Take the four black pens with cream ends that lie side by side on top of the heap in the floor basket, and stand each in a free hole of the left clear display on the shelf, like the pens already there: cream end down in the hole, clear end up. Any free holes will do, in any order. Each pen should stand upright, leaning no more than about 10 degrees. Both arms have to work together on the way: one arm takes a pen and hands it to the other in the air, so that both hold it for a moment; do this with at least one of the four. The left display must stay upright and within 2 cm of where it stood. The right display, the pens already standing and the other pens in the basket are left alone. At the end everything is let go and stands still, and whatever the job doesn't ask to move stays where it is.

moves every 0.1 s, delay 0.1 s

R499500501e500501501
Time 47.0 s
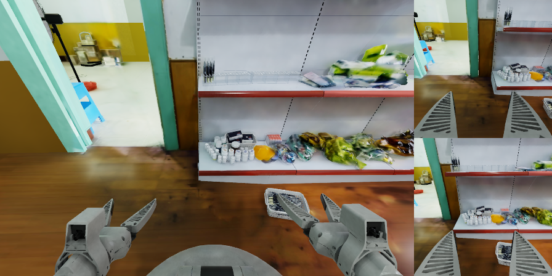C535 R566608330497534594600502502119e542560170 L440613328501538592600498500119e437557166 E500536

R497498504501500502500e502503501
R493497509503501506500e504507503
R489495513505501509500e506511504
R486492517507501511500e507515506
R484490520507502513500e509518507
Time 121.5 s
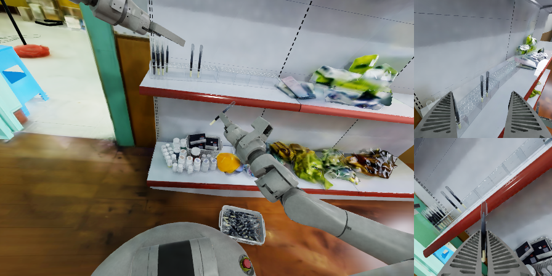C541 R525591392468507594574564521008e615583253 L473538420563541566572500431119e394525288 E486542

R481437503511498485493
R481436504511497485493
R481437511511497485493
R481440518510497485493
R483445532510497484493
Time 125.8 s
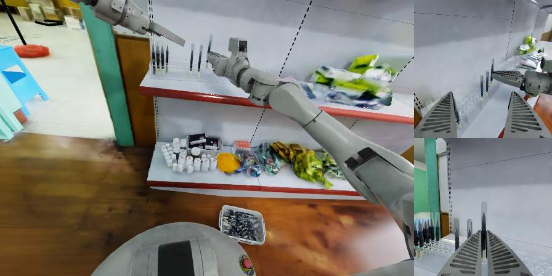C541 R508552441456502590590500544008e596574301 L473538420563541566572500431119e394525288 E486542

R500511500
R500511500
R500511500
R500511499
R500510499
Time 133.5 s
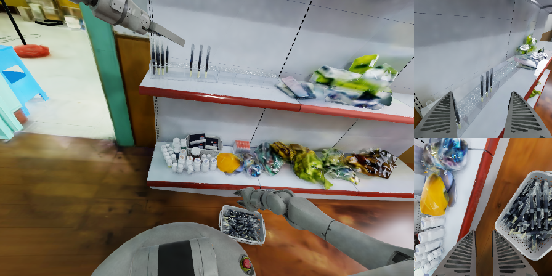C541 R568707365483585549532552421035e606592251 L473538420563541566572500431119e394525288 E486542

R510530483491510499500
R509529484491510499500
R507531489492510499500
R505533492492510499500
R503531495493510499500
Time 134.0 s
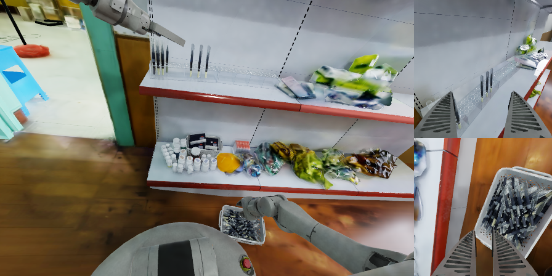C541 R573722356492592538520539410035e598598253 L473538420563541566572500431119e394525288 E486542

R500518500496506499500
R498515501497503500500
R500516502498502500500
R498516502
R497512504500501500500
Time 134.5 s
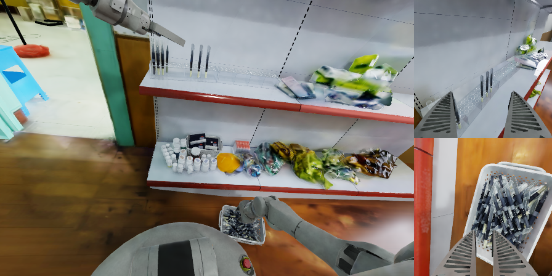C541 R574733355496595532512532406035e589602258 L473538420563541566572500431119e394525288 E486542

R497510503
R497508503500501500500
R497506502
R497505503
R498505502
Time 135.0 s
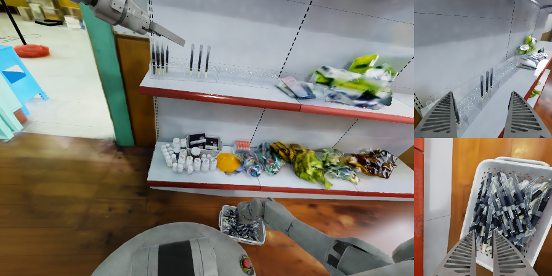C541 R574737355497595531510531406035e585604261 L473538420563541566572500431119e394525288 E486542

R498505502499500500500
R498505502
R497502502
R498501501
R498500501
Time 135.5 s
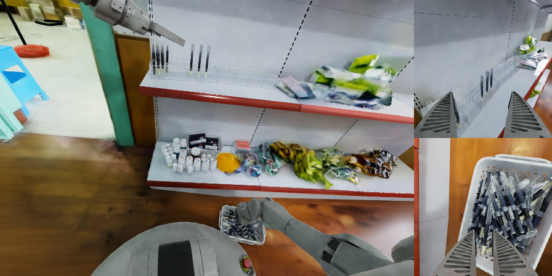C541 R574740355498595530510530405035e583604262 L473538420563541566572500431119e394525288 E486542

R498500501
R498499501
R498499501
hold
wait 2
R499503499502503500481
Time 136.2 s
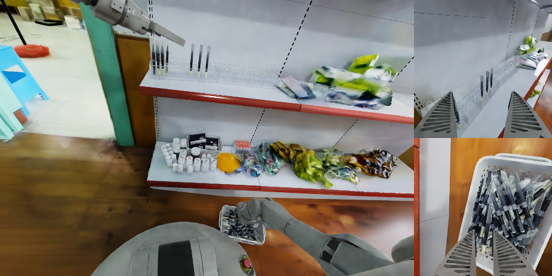C541 R573739355497595530510530405035e582604262 L473538420563541566572500431119e394525288 E486542

R498505498503507500481
R498507495503509500490
R499506496503509500500
R499506496503509500500
R499506496503509501500
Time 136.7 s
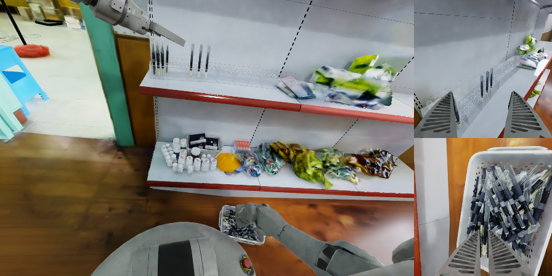C541 R572742355501593536501536407014e579606259 L473538420563541566572500431119e394525288 E486542

R501507497502506501500
R503509499
R503508502
R499505505
R498504503
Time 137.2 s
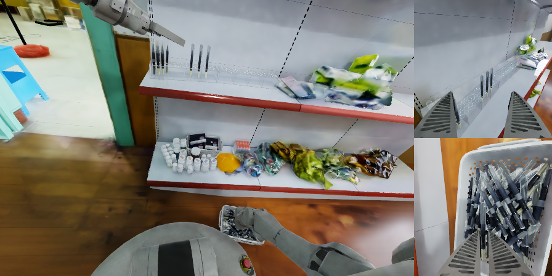C541 R572745355503593538495538408014e575607259 L473538420563541566572500431119e394525288 E486542

R498504502
R499504502
R498504502
R498503501
R498503500
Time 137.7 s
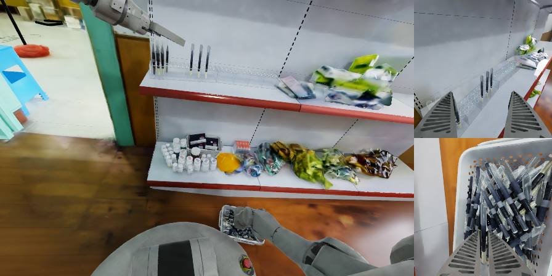C541 R572747356503593538495538408014e573607262 L473538420563541566572500431119e394525288 E486542

R499502500
R499502499499500500486
R500500500500500500500 B500500500
R500500500500500500506
R503503503499501500506
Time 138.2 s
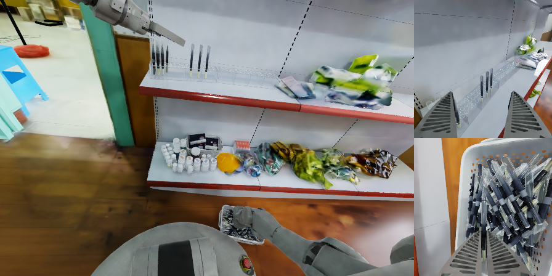C541 R571746357502592538495539408008e572607262 L473538420563541566572500431119e394525288 E486542

R501501505500500500506
R498499503e499500502
hold
R500501499500501500488
R501501499499501500488
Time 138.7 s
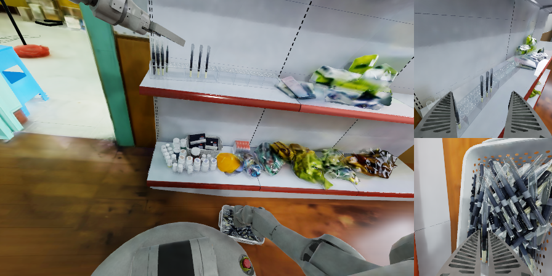C541 R571746358502592539496539408010e572607263 L473538420563541566572500431119e394525288 E486542

R502501499499501500493
R502501499500501500493
R501500500500500500493
hold
hold
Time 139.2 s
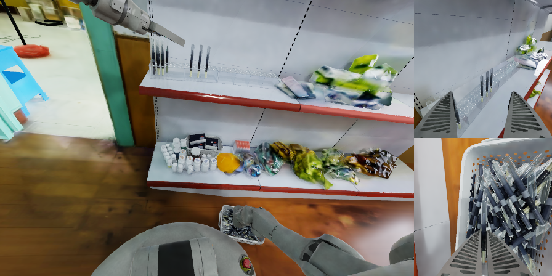C541 R571747358502592538496538408008e573607262 L473538420563541566572500431119e394525288 E486542

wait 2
R501493499
R501486499
R501467498502498500493
R499451498504496500493
R494446503510492500493
R490449507513489501493
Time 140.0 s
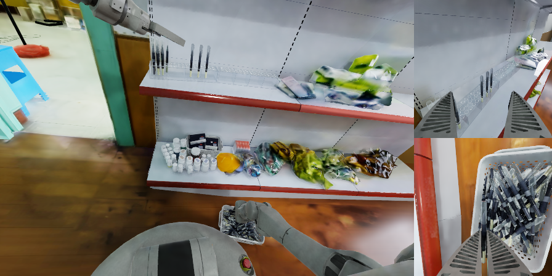C541 R569731360499590543498543410008e583605254 L473538420563541566572500431119e394525288 E486542

R484452512515487501493
R479453518516487501493
R475453520516488501493
R476452522516489500493
R475452522517489500493
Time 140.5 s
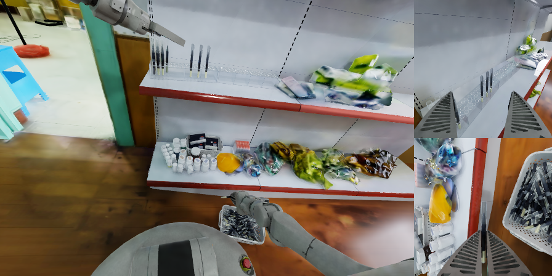C541 R560706369487575565514566426008e596599243 L473538420563541566572500431119e394525288 E486542

R475452522517490500493
R476451520517491500493
R476449520517492499493
R477449517516493498493
R478448516516494498493
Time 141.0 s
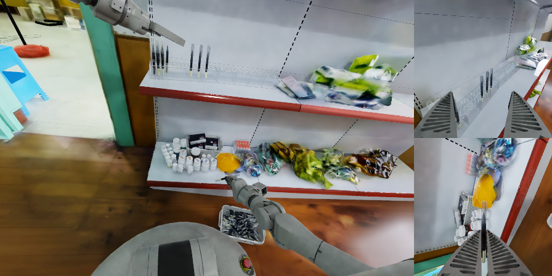C541 R548680381477553581525584452008e600597240 L473538420563541566572500431119e394525288 E486542

R480447514516494497493
R480447512516495497493
R480446509515495496493
R480446507515496495493
R481445507515497494493
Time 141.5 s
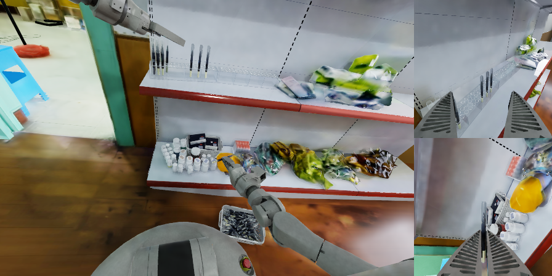C541 R539652389472530591534592480008e602595240 L473538420563541566572500431119e394525288 E486542

R482445506514497493493
R483443505514497492493e507495508
R483443504514498492493
R485442503513499491493
R486441502512499490493
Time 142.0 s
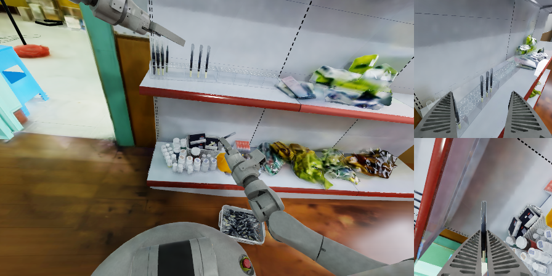C541 R532623392471511595547588504008e604594242 L473538420563541566572500431119e394525288 E486542

R485441501512498488493
R485442500512498487493
R485442500511498487493
R484443500510498486493
R484441501510498484493
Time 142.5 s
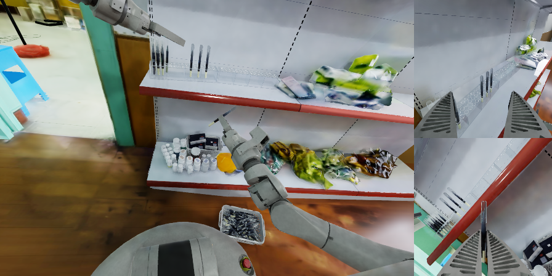C541 R526594393470499595565573521008e609589249 L473538420563541566572500431119e394525288 E486542

R485440501510498484493
R485440503509498483493
R485440505509497481493
R485442514509497480493e512471539
R486447522508497480493
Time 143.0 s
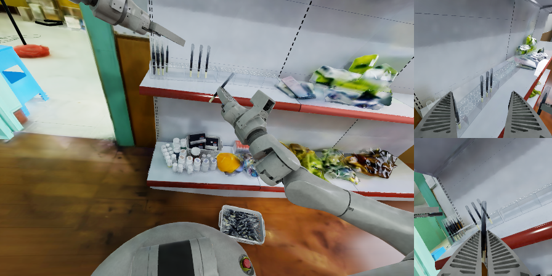C541 R519566395466494594582547533008e615580262 L473538420563541566572500431119e394525288 E486542

R489453535508497481493
R492459543508496481493
R496474544505496483493
R499485540504497485493e487498529
R499491538504498487493e485502526
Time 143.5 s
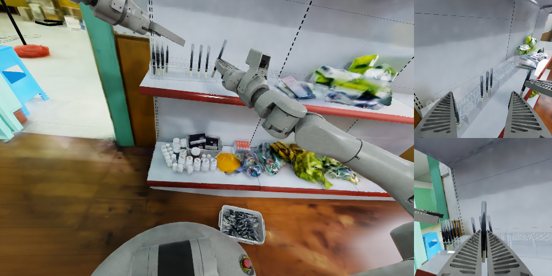C541 R516548412459496591590515541008e615571281 L473538420563541566572500431119e394525288 E486542

R499494523502499493493
R499496524501499496493
R498501531501498495493
R500502536501498495493
R500498525501499497493
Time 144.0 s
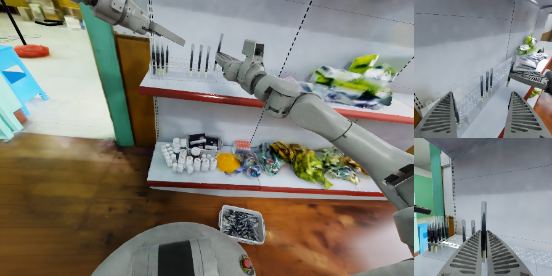C541 R516547427456499590590503544008e609571290 L473538420563541566572500431119e394525288 E486542

R499500520
R497502519
R498503519
R498502515
R498503512
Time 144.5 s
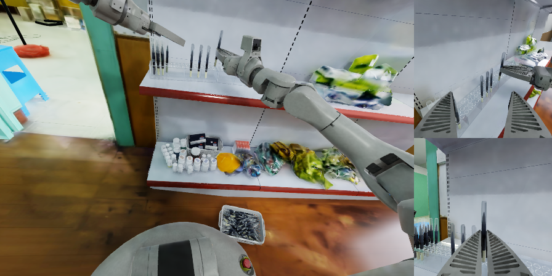C541 R517546438456498590590501544008e604572296 L473538420563541566572500431119e394525288 E486542

R497503509
R497504507
R497504506
R497504506
R497504505
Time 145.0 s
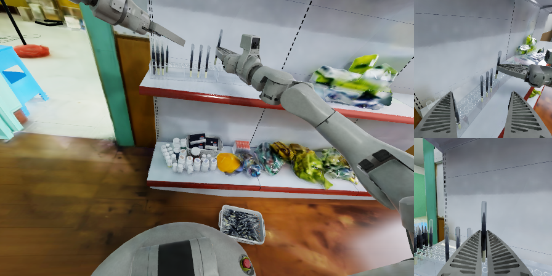C541 R517546442456498590590501544008e601572298 L473538420563541566572500431119e394525288 E486542

R497504505
R498505504
R498504502
R497504500
R496505500
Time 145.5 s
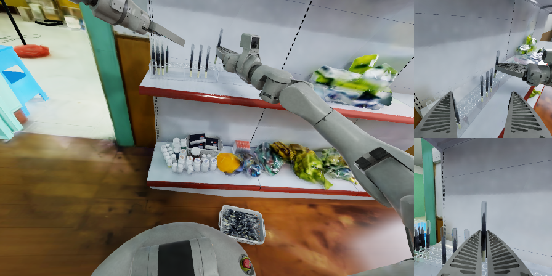C541 R517546444456498590590501544008e600572299 L473538420563541566572500431119e394525288 E486542

R497505500
R497505500
R498503500
R499502500
hold
hold
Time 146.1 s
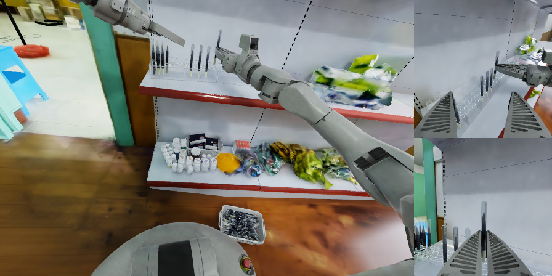C541 R516547444456499590590501544008e600572300 L473538420563541566572500431119e394525288 E486542

R500503500498500499493
R501505500497500498493
R502505500496500498493
R503505501496501499493
R502505501
R501506500
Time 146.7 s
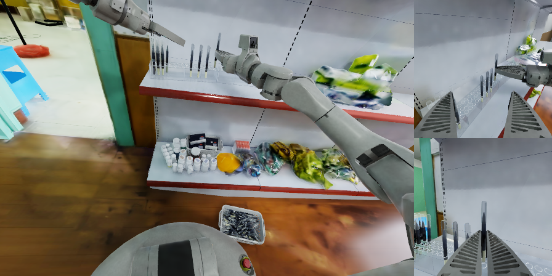C541 R517549444456505590590501544008e600571300 L473538420563541566572500431119e394525288 E486542

R500508500
R500510500
R501510500
R500510500
R500510500
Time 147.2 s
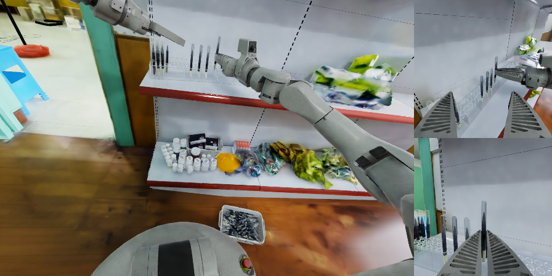C541 R517553444456505590590501544008e600572300 L473538420563541566572500431119e394525288 E486542

R500510500
R500510500
R500510500
R500507499
R500506499
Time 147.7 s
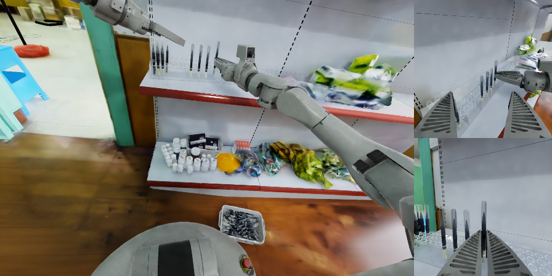C541 R517557444456505590590501544008e600574298 L473538420563541566572500431119e394525288 E486542

R500506500
R499506500
R499506500
R500506500
R500507500
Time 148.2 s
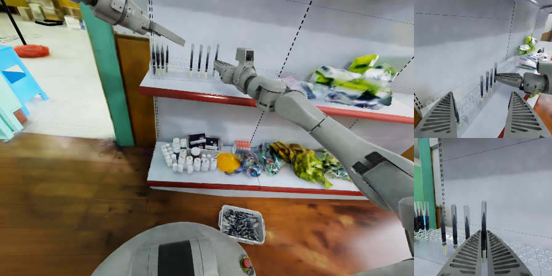C541 R517560444456505590590501544008e600575298 L473538420563541566572500431119e394525288 E486542

R500505500
R500503499
hold
hold
hold
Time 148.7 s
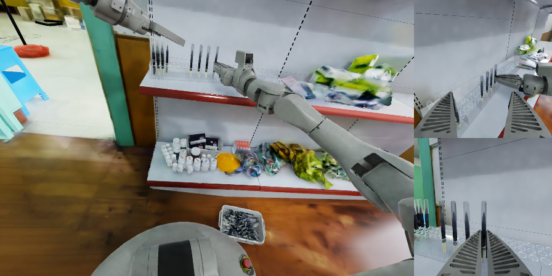C541 R517562444456505590590501544008e600575297 L473538420563541566572500431119e394525288 E486542

hold
hold
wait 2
R500499500500500500519
R500499500500500500519
R501500500500500500517
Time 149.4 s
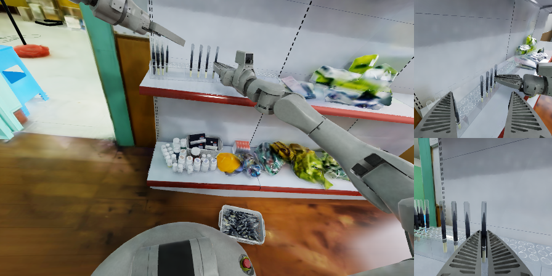C541 R517562444456505590590501544016e600575297 L473538420563541566572500431119e394525288 E486542

hold
R507491487
R512482475
R517481469500500499511
R518486468500500498511
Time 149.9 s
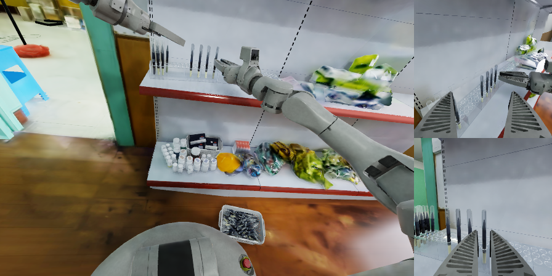C541 R519556437456504589590502544027e606572293 L473538420563541566572500431119e394525288 E486542

R518485469500500499507
R517485469
R518485469
R517486469e525468472
R511497481e512484482
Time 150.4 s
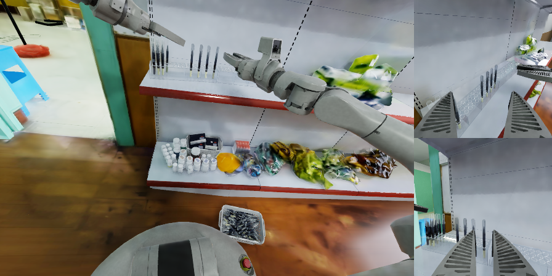C541 R528543422455502589589501545035e620559282 L473538420563541566572500431119e394525288 E486542

R502519493496500498500
R500512499
R501501500
hold
hold
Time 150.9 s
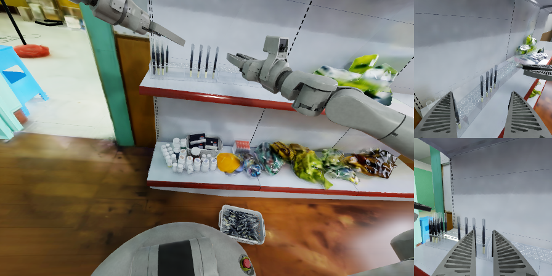C541 R529544418455505589589501545035e622556278 L473538420563541566572500431119e394525288 E486542

hold
hold
hold
hold
hold
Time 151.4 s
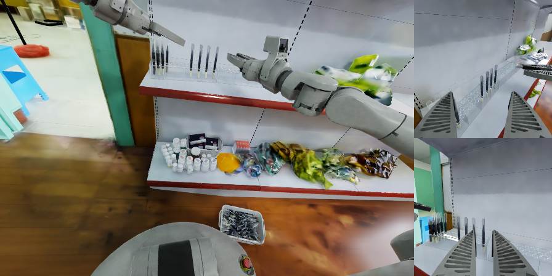C541 R529544418455505589589501545035e622556278 L473538420563541566572500431119e394525288 E486542

hold
hold
hold
hold
hold
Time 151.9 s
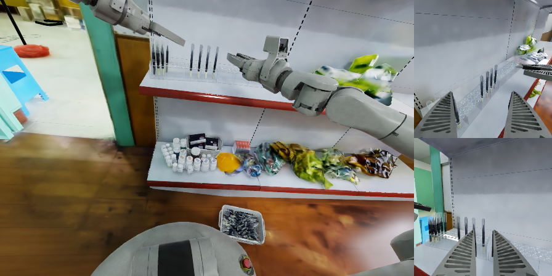C541 R529544418455505589589501545035e622556278 L473538420563541566572500431119e394525288 E486542

hold
hold
hold
hold
hold
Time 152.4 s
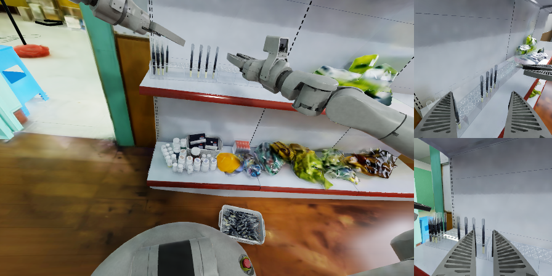C541 R529544418455505589589501545035e622556278 L473538420563541566572500431119e394525288 E486542

done
